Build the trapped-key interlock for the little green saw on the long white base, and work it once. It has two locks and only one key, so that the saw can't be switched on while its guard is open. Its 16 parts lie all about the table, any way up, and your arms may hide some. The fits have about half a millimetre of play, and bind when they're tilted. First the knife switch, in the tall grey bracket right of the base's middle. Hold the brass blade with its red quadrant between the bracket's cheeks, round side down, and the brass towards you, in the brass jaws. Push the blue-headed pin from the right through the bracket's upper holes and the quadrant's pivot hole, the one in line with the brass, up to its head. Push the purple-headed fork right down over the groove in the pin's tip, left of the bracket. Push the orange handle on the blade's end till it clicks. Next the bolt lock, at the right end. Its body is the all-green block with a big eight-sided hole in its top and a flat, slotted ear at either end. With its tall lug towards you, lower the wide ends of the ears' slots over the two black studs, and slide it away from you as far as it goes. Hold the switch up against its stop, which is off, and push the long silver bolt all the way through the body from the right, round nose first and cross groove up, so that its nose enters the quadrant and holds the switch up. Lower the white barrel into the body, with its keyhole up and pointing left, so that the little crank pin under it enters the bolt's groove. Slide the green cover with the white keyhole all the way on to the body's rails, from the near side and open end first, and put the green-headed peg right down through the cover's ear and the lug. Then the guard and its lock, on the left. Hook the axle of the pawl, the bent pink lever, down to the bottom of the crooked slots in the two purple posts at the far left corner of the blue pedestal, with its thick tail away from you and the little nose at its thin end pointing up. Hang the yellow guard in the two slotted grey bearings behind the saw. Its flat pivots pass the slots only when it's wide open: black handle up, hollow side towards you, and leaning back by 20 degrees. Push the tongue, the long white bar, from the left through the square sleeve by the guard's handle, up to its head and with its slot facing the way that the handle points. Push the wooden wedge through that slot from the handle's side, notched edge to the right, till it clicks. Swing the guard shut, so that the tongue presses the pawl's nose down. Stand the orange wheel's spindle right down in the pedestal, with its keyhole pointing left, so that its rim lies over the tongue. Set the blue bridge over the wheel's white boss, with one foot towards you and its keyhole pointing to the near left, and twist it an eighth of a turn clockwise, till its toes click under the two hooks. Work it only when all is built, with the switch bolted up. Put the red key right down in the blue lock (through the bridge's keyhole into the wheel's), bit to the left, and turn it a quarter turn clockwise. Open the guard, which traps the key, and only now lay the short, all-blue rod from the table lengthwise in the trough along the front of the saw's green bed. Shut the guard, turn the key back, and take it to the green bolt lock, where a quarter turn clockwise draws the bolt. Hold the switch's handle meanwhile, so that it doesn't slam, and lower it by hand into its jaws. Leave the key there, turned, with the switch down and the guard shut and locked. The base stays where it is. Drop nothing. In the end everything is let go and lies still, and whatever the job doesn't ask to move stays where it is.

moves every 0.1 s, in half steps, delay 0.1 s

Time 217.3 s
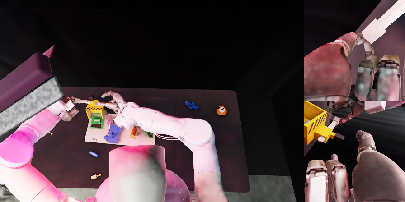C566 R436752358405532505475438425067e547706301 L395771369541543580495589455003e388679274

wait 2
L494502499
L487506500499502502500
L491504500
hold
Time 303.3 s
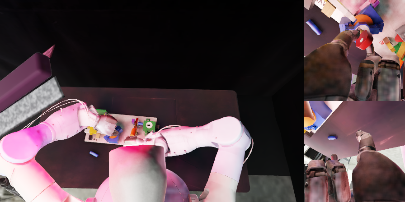C566 R468773301455586525588547497066e573690297 L447775327500597523599502489021e394673279

L503500499500502500482
L501500498500502500486
L500500500500500500491
L500500500500500500491
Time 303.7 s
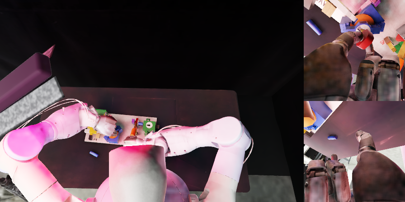C566 R468773301455586525588547497066e573690297 L447775327501597523599502488012e398669281

L500500500500500500491
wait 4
L500500500500510500491
L500500500500520500491
L500500500499522502491e534486520
L500502500499520502491e541482521
L499500502500512500491
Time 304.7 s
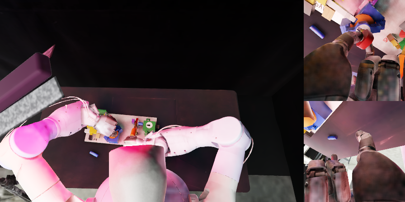C566 R468773301455586525588547497066e573690297 L447775327503597522597502475012e401669283

hold
hold
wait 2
L498500499500500500514
L498500499500500500506
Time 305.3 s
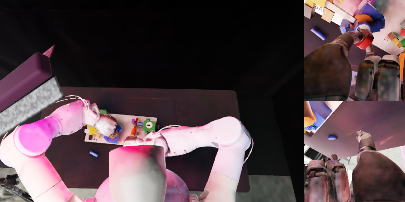C566 R468773301455586525588547497066e573690297 L447775327504597522596502472012e403668284

hold
hold
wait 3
L502498501500500500514
L501498503500500500514
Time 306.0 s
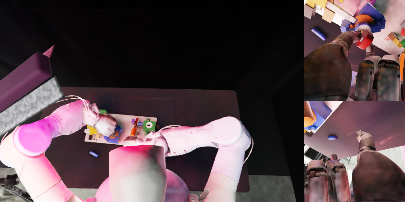C566 R468773301455586525588547497066e573690297 L447775327504597522596502472019e403668284

L500498504500500500507
L501498503e523486508
Le521486507
hold
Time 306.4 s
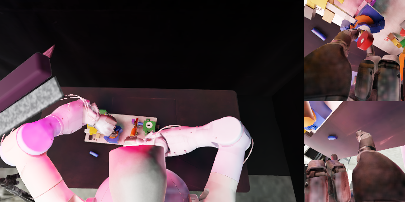C566 R468773301455586525588547497066e573690297 L447774327504597522596502472027e405666285

hold
hold
hold
hold
